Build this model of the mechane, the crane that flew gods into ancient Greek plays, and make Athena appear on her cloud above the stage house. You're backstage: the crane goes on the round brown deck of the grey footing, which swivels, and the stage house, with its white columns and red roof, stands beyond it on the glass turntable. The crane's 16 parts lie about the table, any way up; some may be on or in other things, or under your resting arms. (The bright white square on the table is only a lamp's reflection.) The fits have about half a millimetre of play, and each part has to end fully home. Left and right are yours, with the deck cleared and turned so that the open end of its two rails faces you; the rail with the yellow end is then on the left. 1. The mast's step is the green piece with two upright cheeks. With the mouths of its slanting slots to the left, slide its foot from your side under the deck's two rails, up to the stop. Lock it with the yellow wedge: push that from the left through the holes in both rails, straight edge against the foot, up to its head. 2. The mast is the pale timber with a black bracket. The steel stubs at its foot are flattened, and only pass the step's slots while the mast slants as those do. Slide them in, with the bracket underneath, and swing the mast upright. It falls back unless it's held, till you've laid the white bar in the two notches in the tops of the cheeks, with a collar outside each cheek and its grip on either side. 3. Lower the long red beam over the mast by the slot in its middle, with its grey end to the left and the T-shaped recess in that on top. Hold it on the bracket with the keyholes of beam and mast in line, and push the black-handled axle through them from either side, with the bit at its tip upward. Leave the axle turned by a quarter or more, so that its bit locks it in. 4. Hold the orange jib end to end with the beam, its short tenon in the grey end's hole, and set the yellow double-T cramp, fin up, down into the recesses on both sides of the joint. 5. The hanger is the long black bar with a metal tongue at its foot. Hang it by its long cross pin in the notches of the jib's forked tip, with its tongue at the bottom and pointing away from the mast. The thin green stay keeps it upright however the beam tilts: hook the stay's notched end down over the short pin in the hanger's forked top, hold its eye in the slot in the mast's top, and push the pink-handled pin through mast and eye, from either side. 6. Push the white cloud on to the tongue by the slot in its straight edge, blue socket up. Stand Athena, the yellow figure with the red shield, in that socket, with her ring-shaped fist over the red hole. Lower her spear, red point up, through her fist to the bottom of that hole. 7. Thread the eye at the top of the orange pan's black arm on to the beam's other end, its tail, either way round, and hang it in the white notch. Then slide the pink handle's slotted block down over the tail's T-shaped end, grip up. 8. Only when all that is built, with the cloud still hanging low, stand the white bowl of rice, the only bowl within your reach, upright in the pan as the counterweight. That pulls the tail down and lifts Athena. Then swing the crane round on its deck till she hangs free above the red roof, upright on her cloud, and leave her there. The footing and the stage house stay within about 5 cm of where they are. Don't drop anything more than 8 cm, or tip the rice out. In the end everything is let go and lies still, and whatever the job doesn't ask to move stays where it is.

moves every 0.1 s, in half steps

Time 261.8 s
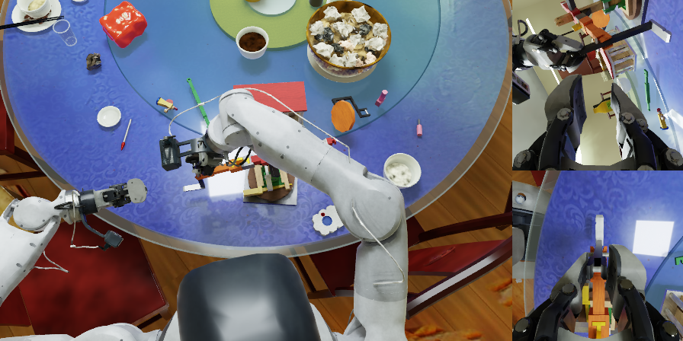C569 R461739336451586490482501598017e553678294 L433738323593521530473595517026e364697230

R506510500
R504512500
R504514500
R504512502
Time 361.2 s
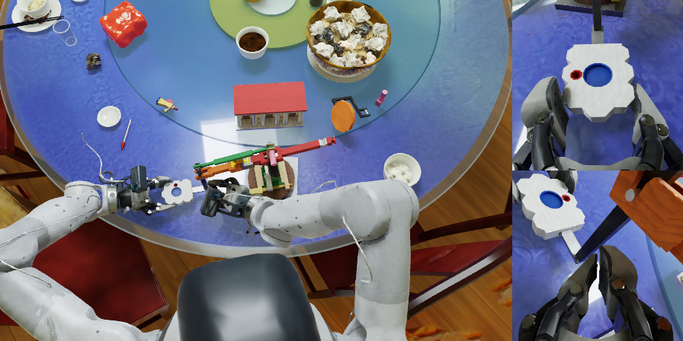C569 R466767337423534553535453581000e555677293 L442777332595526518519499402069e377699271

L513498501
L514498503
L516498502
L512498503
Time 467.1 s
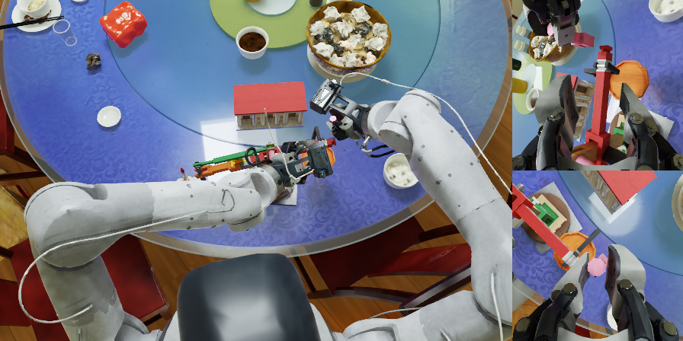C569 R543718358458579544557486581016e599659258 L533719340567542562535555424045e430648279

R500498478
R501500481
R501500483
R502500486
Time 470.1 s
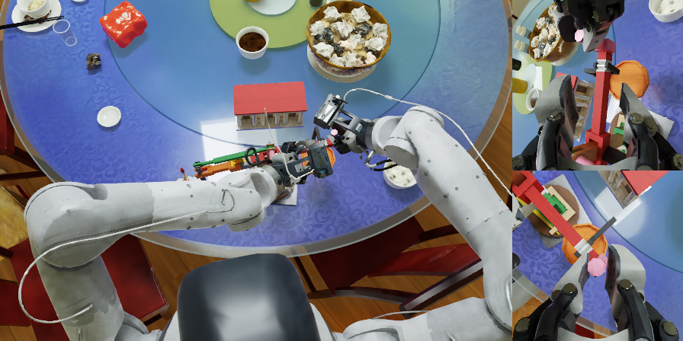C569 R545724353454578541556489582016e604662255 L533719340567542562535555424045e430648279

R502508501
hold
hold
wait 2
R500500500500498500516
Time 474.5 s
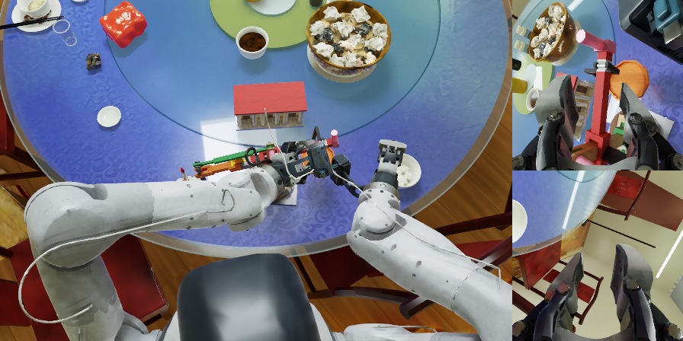C569 R579716343535535587490409541029e597651236 L533719340567542562535555424045e430648279

R496510520499484465500
R497514518497482466500
R497514518496480468500
R499516517496482468500
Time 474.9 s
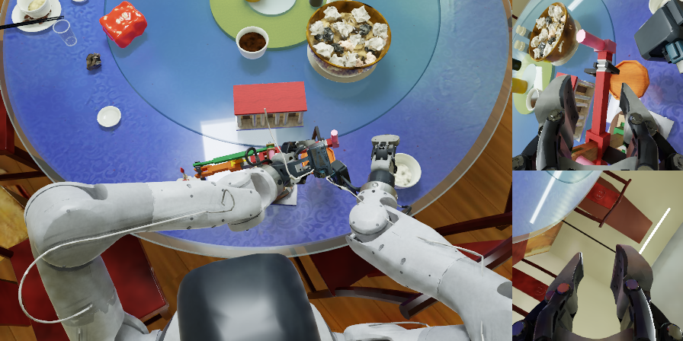C569 R577717347530528591463415538029e590647241 L533719340567542562535555424045e430648279

R499514517496482468500
R499514519496482468500
R501512520496482468500
R501512520496480468500
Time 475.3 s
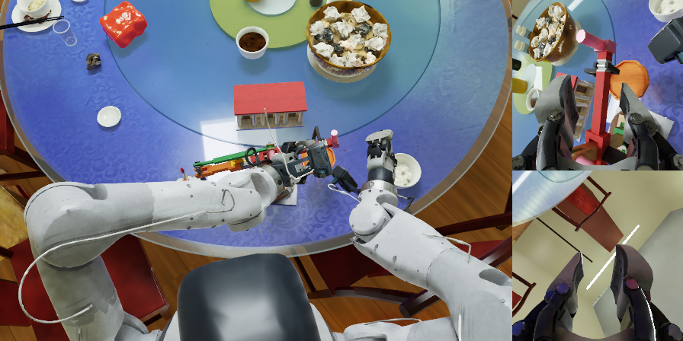C569 R576719352523523595439428532029e584645245 L533719340567542562535555424045e430648279

R504516517496480468500
R507520514493480469500
R512530507490480472500
R516534502487478473500
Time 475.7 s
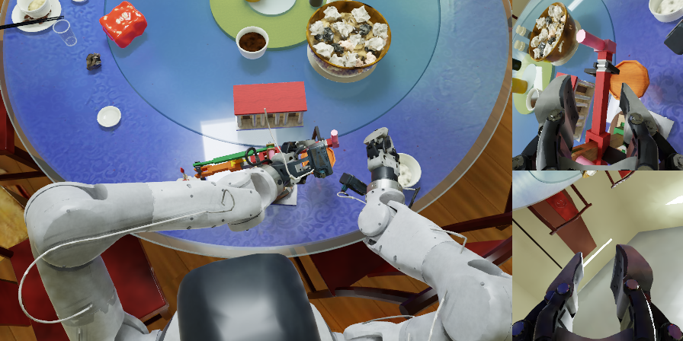C569 R576723354511525596420445523029e580644248 L533719340567542562535555424045e430648279

R521544496484478476500
R529546492481478477500
R531550489481478477500
R532548489481480477500
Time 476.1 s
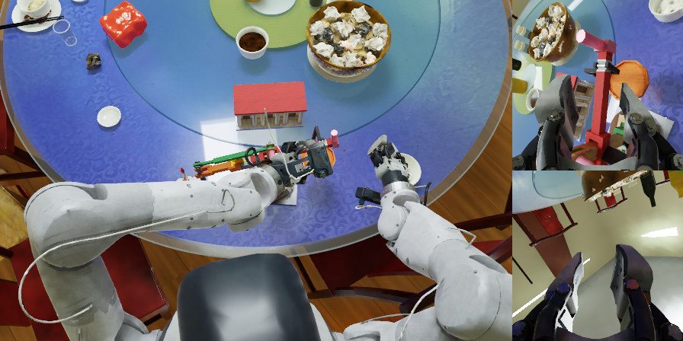C569 R580733353499536593408462513029e579644250 L533719340567542562535555424045e430648279

R531550489479478478500e504506512
R528548490480478479500e507508516
R531548489482478480500
R529550488480478479500
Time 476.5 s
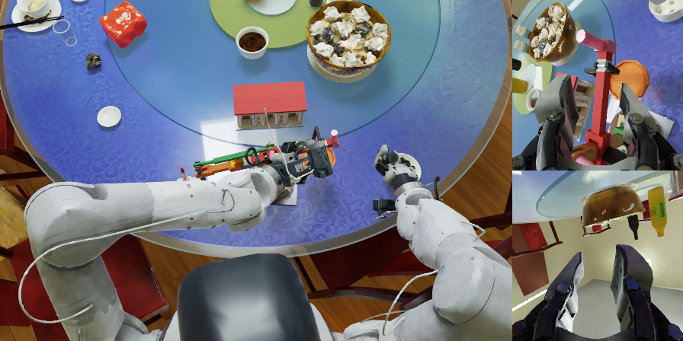C569 R584743350489550586402478500029e579646254 L533719340567542562535555424045e430648279

R531550489480478479500
R527548492480476479500
R530550491479478478500
R528548490481478477500
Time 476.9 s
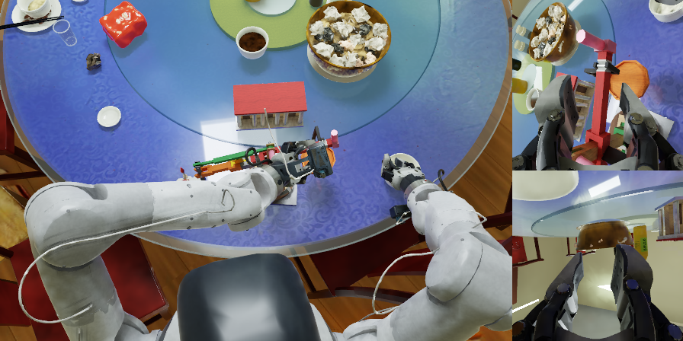C569 R589753348483564575401492485029e578648260 L533719340567542562535555424045e430648279

R524550484483480482500
R521550480487486488500
R518544482491492490500
R512530487494494493500
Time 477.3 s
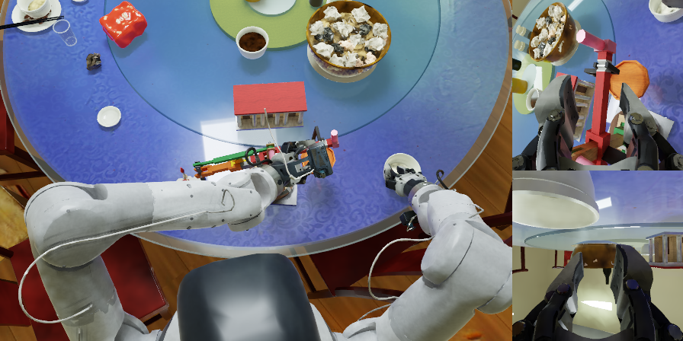C569 R592762345483571568403500475029e578651265 L533719340567542562535555424045e430648279

R507522488
R507520488
R506522485
R503518486
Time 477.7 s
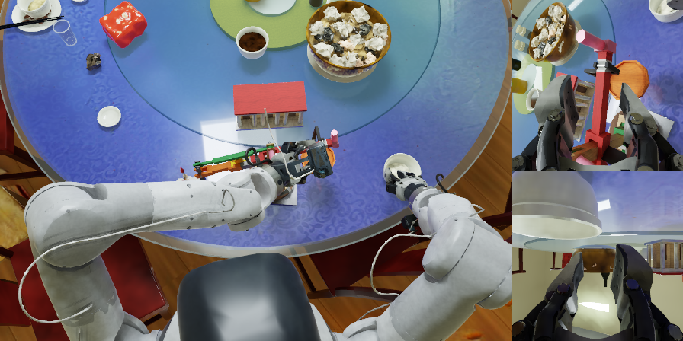C569 R593765343482571568403500474029e580653267 L533719340567542562535555424045e430648279

R501516487
R503516488
R503516486
R503516488
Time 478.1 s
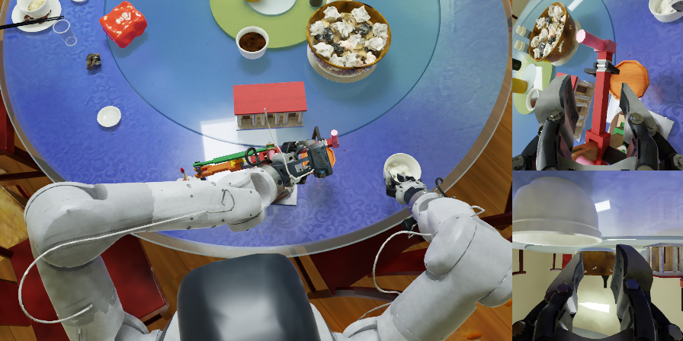C569 R594768342482571568403501474029e581654267 L533719340567542562535555424045e430648279

R501510492
R500506494
R500504496
R500502496
R500502496
R500502496
hold
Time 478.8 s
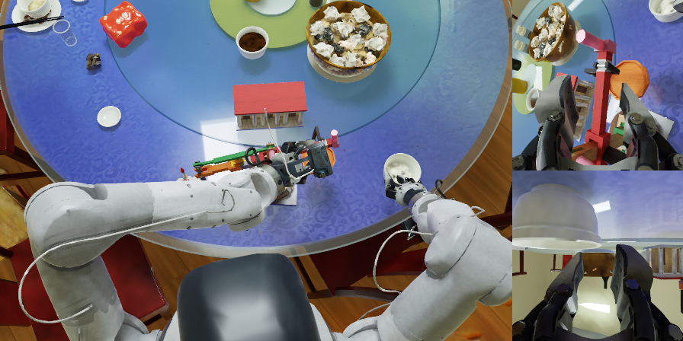C569 R594769341482572567403500474029e581654268 L533719340567542562535555424045e430648279

hold
hold
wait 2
R497512512
R495522522
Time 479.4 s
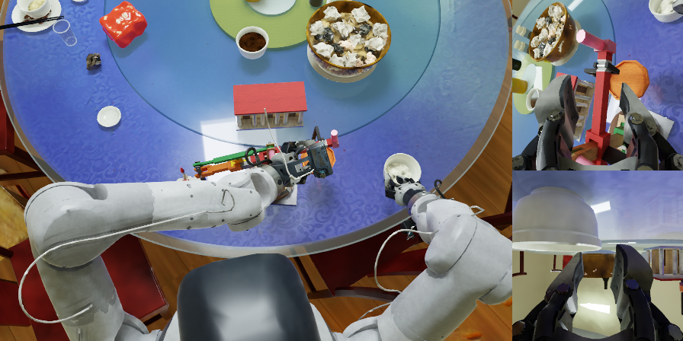C569 R593770342483572567403500475029e582655269 L533719340567542562535555424045e430648279

R493524523
R497516514
R497512512
R499512513
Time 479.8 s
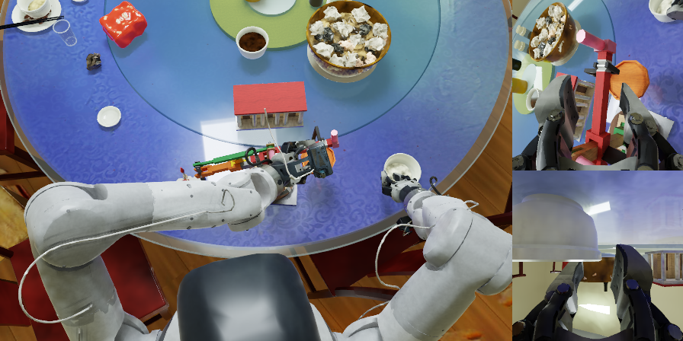C569 R593773345482572567403500474029e583658272 L533719340567542562535555424045e430648279

R497512512
R497512512
R497510512
R498510510
